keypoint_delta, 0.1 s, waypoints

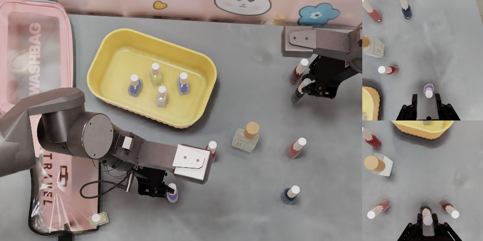R 240 858 339, -34 94 3, 10 0 99, 16. L -19 847 154, 46 88 -12, -26 0 -97, 29. Camera 966, 0 95 30, 100 0 0

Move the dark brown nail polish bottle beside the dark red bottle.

R500517500502500513500500491 L501502495500500497502500506
